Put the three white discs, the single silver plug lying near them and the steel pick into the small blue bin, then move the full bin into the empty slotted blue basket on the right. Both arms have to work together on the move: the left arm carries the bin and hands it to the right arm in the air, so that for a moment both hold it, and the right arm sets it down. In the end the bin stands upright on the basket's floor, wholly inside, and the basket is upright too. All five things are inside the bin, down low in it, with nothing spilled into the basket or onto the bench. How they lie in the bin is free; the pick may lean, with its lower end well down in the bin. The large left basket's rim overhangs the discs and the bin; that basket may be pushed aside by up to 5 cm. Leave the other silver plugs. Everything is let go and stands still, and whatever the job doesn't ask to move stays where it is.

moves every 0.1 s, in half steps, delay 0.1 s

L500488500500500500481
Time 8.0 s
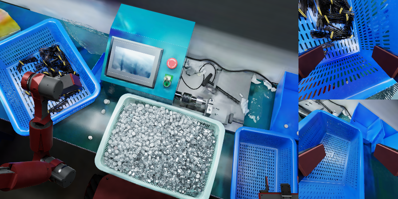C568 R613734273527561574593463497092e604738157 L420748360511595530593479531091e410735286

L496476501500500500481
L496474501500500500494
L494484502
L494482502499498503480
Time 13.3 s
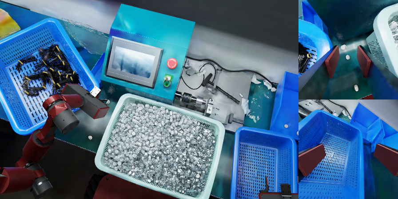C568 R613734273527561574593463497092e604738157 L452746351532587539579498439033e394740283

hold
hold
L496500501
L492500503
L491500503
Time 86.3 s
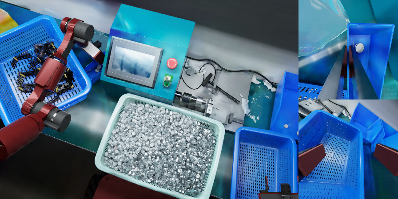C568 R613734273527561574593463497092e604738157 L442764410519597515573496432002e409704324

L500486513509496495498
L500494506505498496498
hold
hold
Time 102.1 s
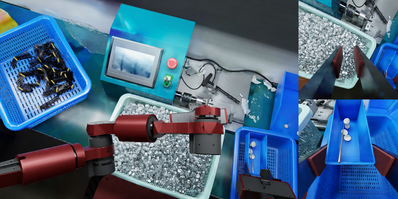C568 R597747282513572568598499483066e565745178 L536714317505598521599494508020e465682298

R536578447494504502490e477488428
R514530478e491494474
R501506496
hold
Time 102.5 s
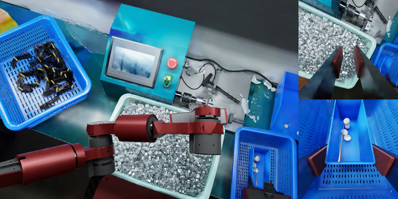C568 R604761273514574565598499480066e561744164 L536714317505598521599494508020e465682298

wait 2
R502506499
R500512500
R500508500
R500506500
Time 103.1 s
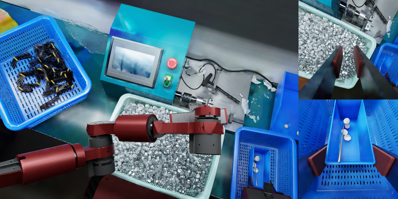C568 R604762273514574566598499480066e561743163 L536714317505598521599494508020e465682298

R500510500
R500508500
R499502498500500500526
R500500500500500500526
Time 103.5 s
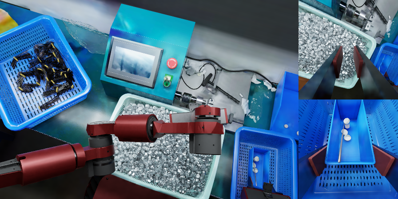C568 R604763273514574565598499480074e560743163 L536714317505598521599494508020e465682298

R500500500500502500509
hold
hold
hold
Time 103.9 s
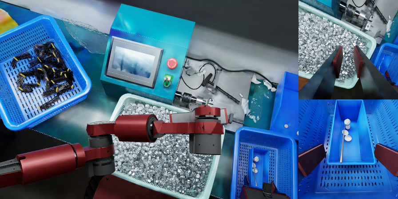C568 R604763273514574566598499480091e560743163 L536714317505598521599494508020e465682298

R500488500
R500476500
R500472500
R500480500
R501492502
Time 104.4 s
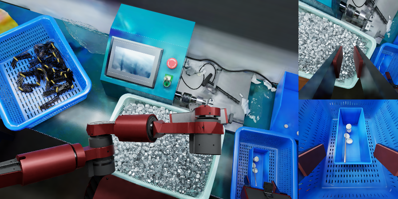C568 R603759273514574566598500480091e561744165 L536714317505598521599494508020e465682298

R503498501
hold
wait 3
R500492500e504502505
R501470502e510504522
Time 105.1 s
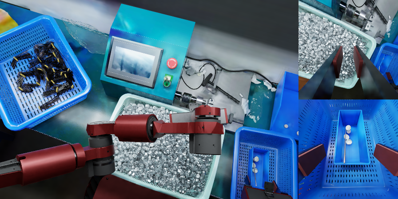C568 R603758273514574566598500480091e562744167 L536714317505598521599494508020e465682298

R501444502501498502500e516506545
R502424499e522508562
R501418496e525506570
R497422491e525502570
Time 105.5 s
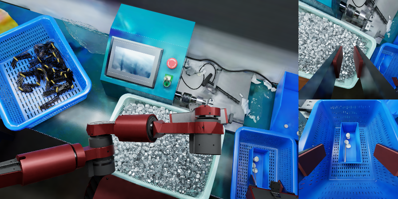C568 R604743272513574566598500481091e566745177 L536714317505598521599494508020e465682298

R493432486e522500562
R493448486e517498549
R495472491e510498528
R499490498e502500512
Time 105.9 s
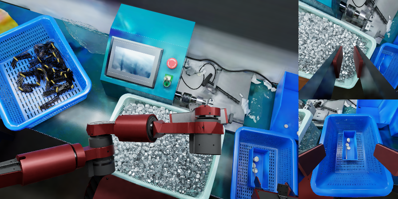C568 R603733270513574566598500481091e570745188 L536714317505598521599494508020e465682298

hold
hold
hold
hold
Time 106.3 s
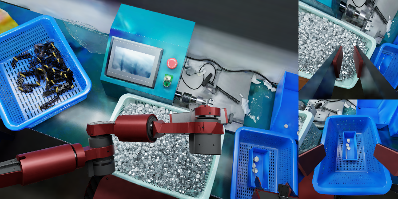C568 R603732270513574566598500480091e570745189 L536714317505598521599494508020e465682298

hold
hold
hold
hold
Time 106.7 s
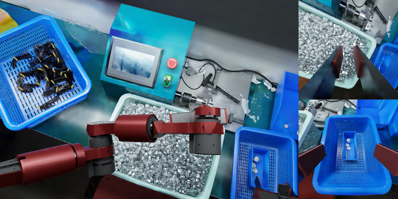C568 R603732270513574566598500480091e570745189 L536714317505598521599494508020e465682298

hold
hold
hold
hold
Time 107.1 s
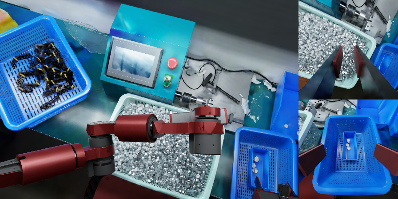C568 R603732270513574566598500480091e570745189 L536714317505598521599494508020e465682298

hold
hold
hold
hold
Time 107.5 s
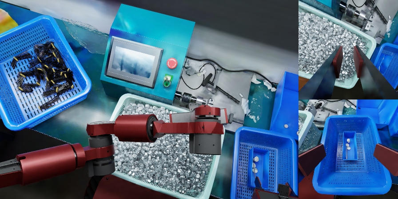C568 R603732270513574566598500480091e570745189 L536714317505598521599494508020e465682298

done
